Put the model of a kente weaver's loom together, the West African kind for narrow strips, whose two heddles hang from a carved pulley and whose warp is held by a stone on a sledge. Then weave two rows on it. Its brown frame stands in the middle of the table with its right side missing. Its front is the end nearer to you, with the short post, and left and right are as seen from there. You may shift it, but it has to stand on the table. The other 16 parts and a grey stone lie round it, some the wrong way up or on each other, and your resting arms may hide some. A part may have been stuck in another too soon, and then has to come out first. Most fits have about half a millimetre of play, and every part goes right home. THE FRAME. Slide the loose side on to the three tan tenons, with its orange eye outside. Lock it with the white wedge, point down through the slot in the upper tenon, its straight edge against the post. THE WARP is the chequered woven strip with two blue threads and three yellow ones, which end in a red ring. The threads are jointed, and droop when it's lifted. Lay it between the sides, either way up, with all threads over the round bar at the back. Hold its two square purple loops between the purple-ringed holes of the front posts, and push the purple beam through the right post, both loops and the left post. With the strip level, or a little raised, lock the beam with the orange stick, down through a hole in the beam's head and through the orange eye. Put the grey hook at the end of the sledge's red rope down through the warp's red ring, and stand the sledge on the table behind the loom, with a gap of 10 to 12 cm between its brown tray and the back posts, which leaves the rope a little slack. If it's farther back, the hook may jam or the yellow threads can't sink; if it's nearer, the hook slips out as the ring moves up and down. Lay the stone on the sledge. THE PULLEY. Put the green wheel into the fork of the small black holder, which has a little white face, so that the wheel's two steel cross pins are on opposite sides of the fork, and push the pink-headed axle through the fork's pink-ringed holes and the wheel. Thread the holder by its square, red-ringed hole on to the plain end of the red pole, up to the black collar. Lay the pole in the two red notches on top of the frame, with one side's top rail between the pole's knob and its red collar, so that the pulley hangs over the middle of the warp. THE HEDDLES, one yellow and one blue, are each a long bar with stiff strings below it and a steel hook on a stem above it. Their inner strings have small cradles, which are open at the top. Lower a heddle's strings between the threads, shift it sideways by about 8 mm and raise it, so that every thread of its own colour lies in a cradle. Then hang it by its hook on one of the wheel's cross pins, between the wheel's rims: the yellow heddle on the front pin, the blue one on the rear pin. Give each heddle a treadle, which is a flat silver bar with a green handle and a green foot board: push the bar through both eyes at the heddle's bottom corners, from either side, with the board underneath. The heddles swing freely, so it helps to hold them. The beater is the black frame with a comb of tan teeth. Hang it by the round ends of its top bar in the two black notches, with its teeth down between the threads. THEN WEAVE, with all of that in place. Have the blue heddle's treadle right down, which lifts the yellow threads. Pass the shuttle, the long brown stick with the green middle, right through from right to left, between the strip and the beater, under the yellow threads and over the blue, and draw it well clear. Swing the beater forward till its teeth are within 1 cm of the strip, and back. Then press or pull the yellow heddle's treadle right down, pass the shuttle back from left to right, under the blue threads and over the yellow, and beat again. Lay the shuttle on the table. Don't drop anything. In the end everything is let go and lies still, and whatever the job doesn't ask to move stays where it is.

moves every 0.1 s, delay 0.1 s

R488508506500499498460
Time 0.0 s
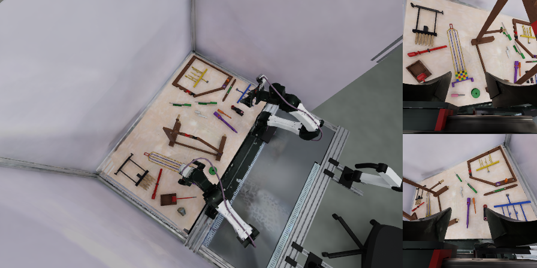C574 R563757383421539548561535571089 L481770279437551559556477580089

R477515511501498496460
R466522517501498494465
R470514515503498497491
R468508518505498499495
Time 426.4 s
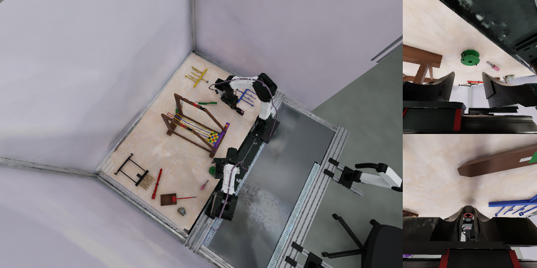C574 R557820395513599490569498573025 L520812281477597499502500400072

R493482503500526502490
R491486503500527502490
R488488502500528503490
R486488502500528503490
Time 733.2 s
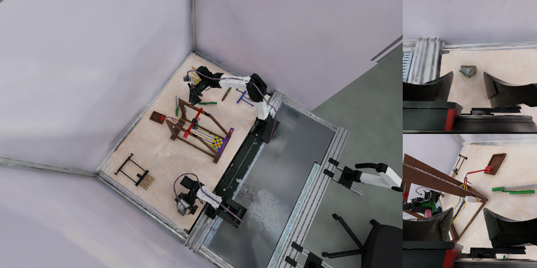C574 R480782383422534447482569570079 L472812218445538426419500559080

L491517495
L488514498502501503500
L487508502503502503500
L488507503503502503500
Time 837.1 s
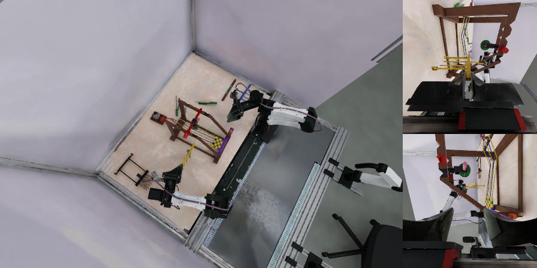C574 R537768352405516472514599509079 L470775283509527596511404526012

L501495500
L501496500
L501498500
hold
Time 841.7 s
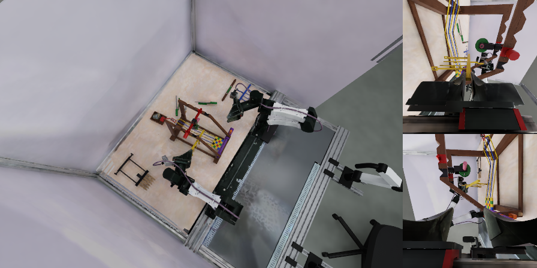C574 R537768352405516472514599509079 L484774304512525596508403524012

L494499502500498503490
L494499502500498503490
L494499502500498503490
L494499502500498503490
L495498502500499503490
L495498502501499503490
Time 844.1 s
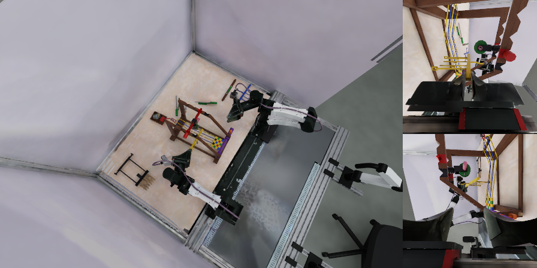C574 R537768352405516472514599509079 L482772305509524597511403523012

L503476502503501498490
L504478503504501497490
L506482504504501496490
L508488507505501495490
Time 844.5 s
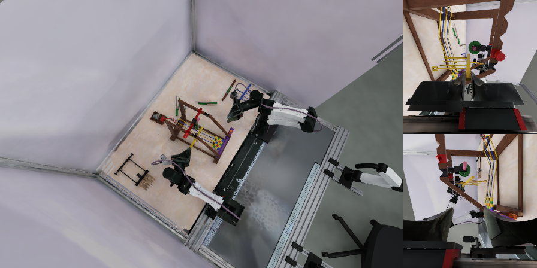C574 R537768352405516472514599509079 L482767306509521597511403520012

L509493510506501496490
L509499512506501495490
L509504513506500495490
L506506514506499495490
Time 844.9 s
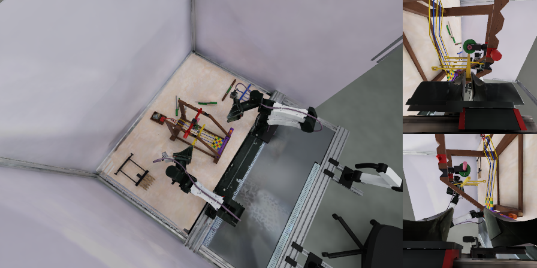C574 R537768352405516472514599509079 L485765309512516598509402515012

L504508515506498495490
L503509515506498494490
L503508515507498494490
L503505514507498495490
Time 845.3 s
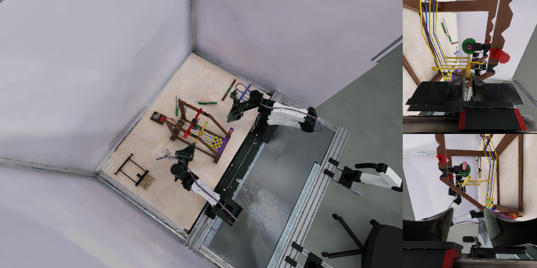C574 R537768352405516472514599509079 L488767313513510599505401510012

L502504512506497496490
L501502510506497497490
L499501506504497498490
L499503506503497497490
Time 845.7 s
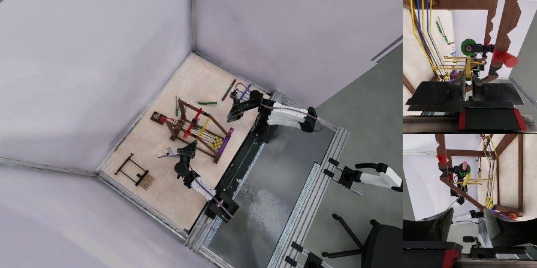C574 R537768352405516472514599509079 L490768317514504599502400504012

L500505506503497497490
L501508507503498496490
L501509507502498496490
L499507504502498497490
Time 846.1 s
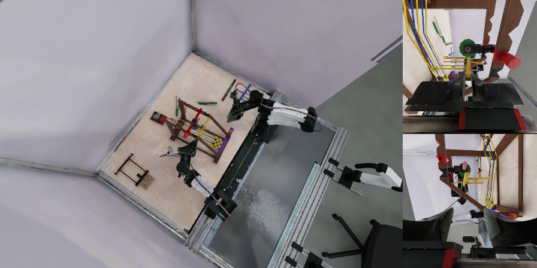C574 R537768352405516472514599509079 L491769319514501599501400501012

L498503502501498498490
L498503500
L498505500499498498490
L498505500499498498490
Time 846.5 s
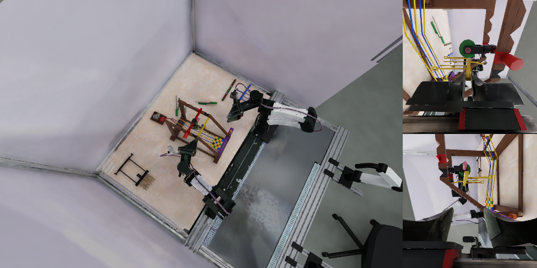C574 R537768352405516472514599509079 L491769320514499599501400499012

L498506500499498498490
L498506500499498498490
L498506500499498498490
L498506500499498497490
L498506500499498497490
L499506500499498497490
L499505500
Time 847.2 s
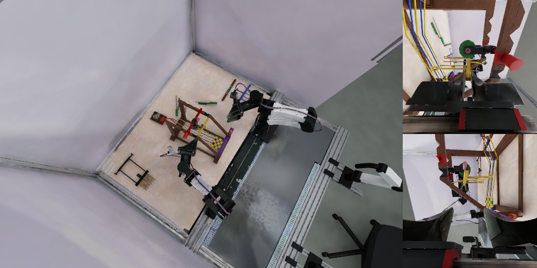C574 R537768352405516472514599509079 L491769320513499599500400499012

L499505499
L499505499
L499505499
L499505499
L499504499
L499505499
L499504500
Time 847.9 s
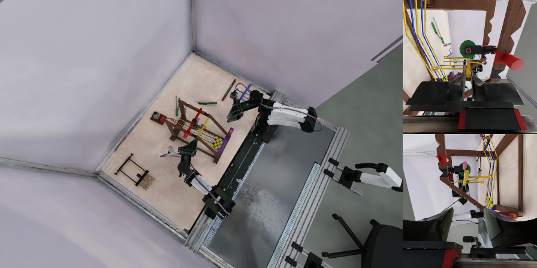C574 R537768352405516472514599509079 L491769320512499599499400499012

L499503500
L499503500
L499503500
L499503500
L499503500
L499503500
L499503500
L499502500
hold
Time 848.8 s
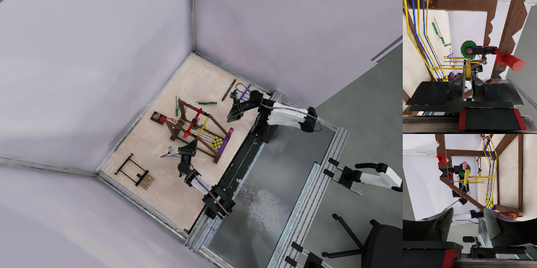C574 R537768352405516472514599509079 L491770320512499599498400499012

hold
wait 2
L500505500
L500509500
L500513500500501501490
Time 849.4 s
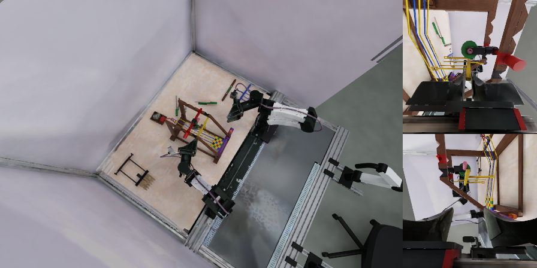C574 R537768352405516472514599509079 L491771320511499599498400499012

L500514500
L500512500
L501511500502500503490
L501511500502500503490
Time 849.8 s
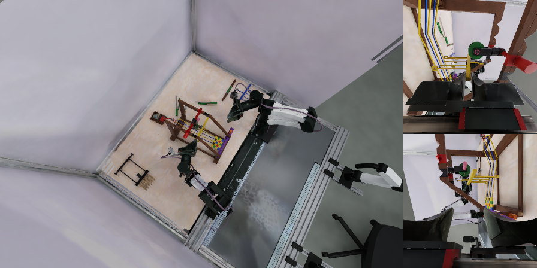C574 R537768352405516472514599509079 L491776320511501599496400501012

L501510500502500503490
L501509501502501503490
L501507501502501504490
L501506500502501504490
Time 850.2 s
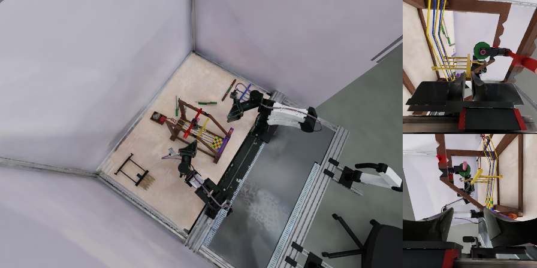C574 R537768352405516472514599509079 L491780320511501599496400501012

L502506500502501503490
L502506500502501503490
L502507500502501503490
L502504500502501503490
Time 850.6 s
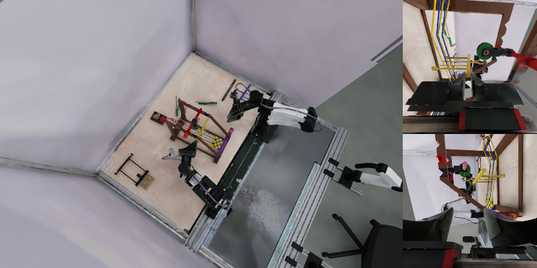C574 R537768352405516472514599509079 L490783321511500599497400500012

L502501500502501503490
L502498500501501503490
L502498500
L502498500
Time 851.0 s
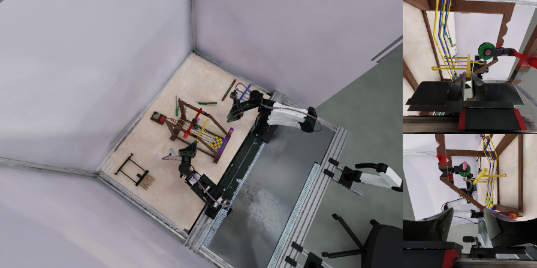C574 R537768352405516472514599509079 L490784321511499599498400500012

L502498500
L502498500
L502499500
L502499500
L502498500
L502498500
L502498500
L502498500
L502498500
L502498500
L501498500
L501498500
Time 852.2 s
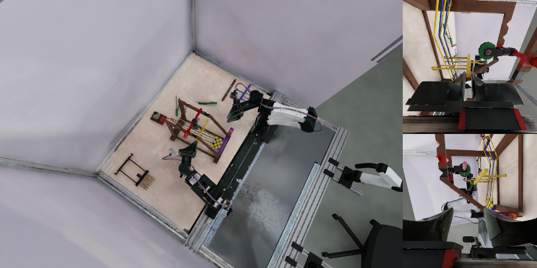C574 R537768352405516472514599509079 L491784321511500599498400500012

hold
hold
hold
hold
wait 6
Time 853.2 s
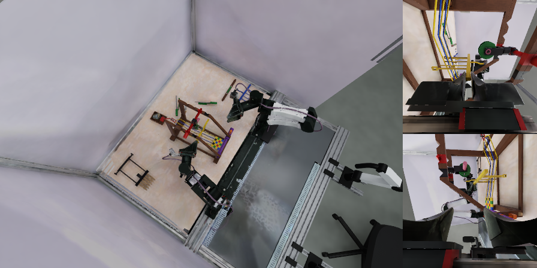C574 R537768352405516472514599509079 L491784321512500599499400500012

hold
L500500501
L500501501
L500502502
L500503502
L499503502
L499503501
L498503501
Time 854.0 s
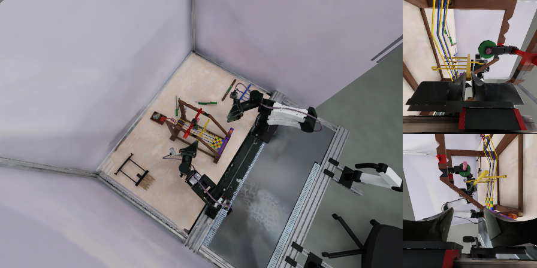C574 R537768352405516472514599509079 L492784321513500599499400500012

L498503501
L498503501
L498503501
L498503501
L498503501
L498503501
L498502501
hold
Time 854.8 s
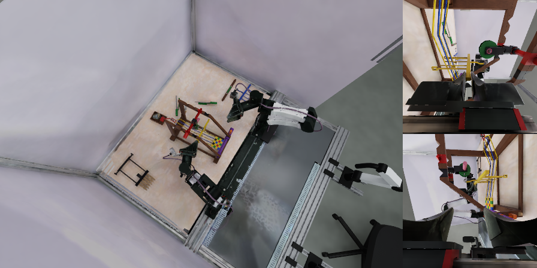C574 R537768352405516472514599509079 L492785321513499599500400499012

hold
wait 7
L499503500500500499490
L498507501499500497490
L497510501498500496490
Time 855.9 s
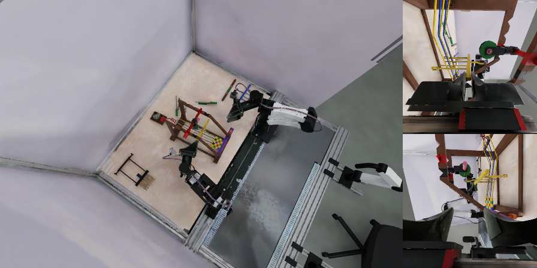C574 R537768352405516472514599509079 L491785321512500599499400500012

L497510501498500495490
L497507501498500495490
L496506501499500494490
L496505501499499494490
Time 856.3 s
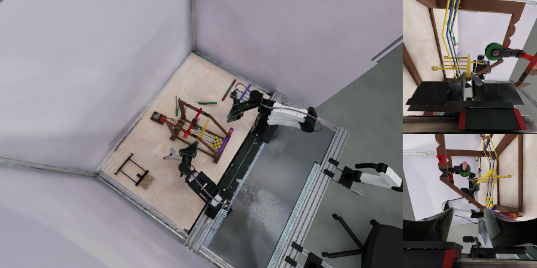C574 R537768352405516472514599509079 L491790321512502599496400503012

L495506501499499494490
L495502501499499495490
L495502501500499495490
L495502501499500495490
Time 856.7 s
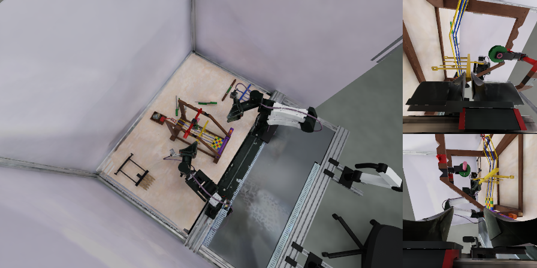C574 R537768352405516472514599509079 L491792322512504599492400505012

L496503501499500495490
L496500501500500496490
L497498501500500497490
L498497501
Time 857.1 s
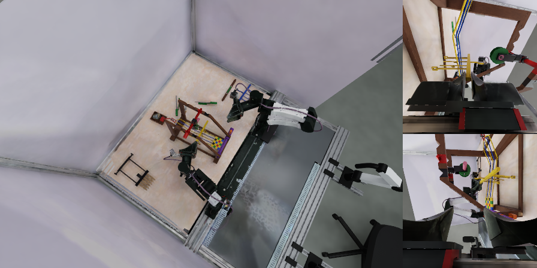C574 R537768352405516472514599509079 L490794322512504599489401506012

L498496500
L497496500
L497496500
L497496500
L498496500
L498496500
L498496500
L498496500
L497496500
L498496500
L498497500
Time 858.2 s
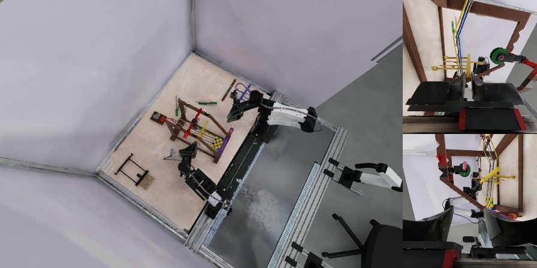C574 R537768352405516472514599509079 L490794322512504599488401506012

L498497500
L498497500
L499497500
L498497500
L498497500
L498497500
L499497500
L498497500
L499497500
L499497500
L499498500
L499498500
L499498500
L499498500
L499498500
L499498500
L499498500
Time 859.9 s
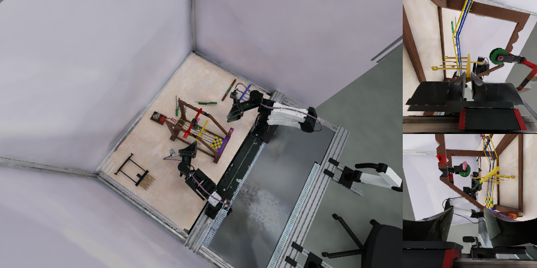C574 R537768352405516472514599509079 L490794322512504599487401506012

hold
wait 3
L500499498
L499499496
L499499495
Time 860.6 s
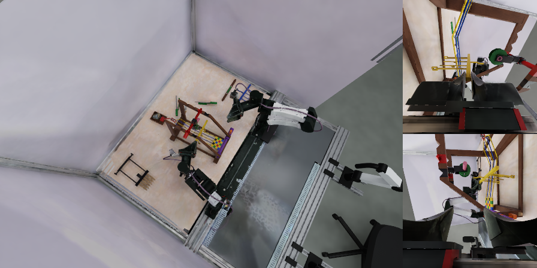C574 R537768352405516472514599509079 L489793322511504599487401505012

L499499494
L500499494
L501499494
L502499495
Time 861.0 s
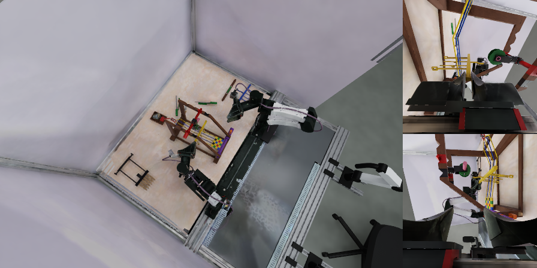C574 R537768352405516472514599509079 L488793321511504599487401505012

L503499496
L504499497
L504499497
L503500497
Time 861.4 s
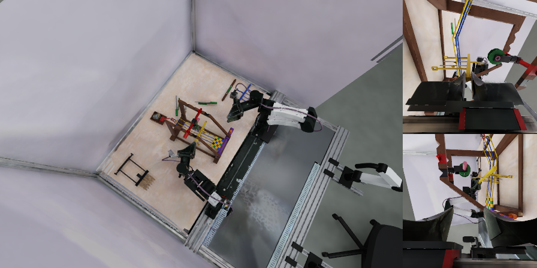C574 R537768352405516472514599509079 L488793321511503599487401505012

L503501497
L503501497
L503501497
L503502497
L503501497
L503502497
L503502497
L503502497
L503502497
L503502497
L503502497
L502501498
hold
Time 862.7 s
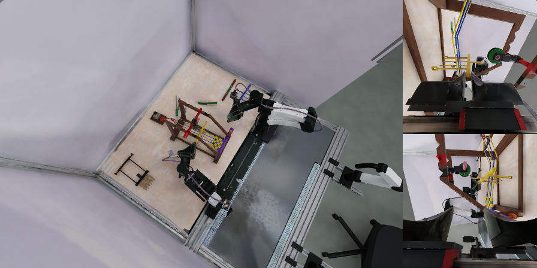C574 R537768352405516472514599509079 L489793320512504599487401505012

hold
hold
hold
hold
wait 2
